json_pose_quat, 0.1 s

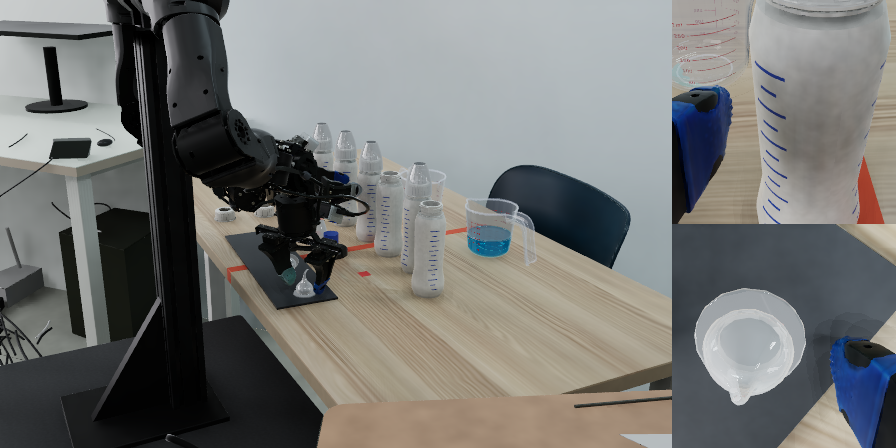R 160 -149 22, 13 6 -99, 47 -88 1, 49. L 331 27 112, 99 -12 -4, -12 -99 -1, 59. Camera -270 -1127 508, 42 84 -34, 90 -45 0
{"right": {"position": [0.160, -0.149, 0.022], "rotation": [0.015, -0.967, -0.243, -0.071], "gripper": 0.049}, "left": {"position": [0.331, 0.027, 0.112], "rotation": [0.040, 0.718, -0.048, 0.693], "gripper": 0.059}}

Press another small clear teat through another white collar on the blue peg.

{"right": {"gripper": 0.017}, "left": {"position": [0.280, 0.044, 0.106], "rotation": [0.037, 0.738, -0.064, 0.671]}}
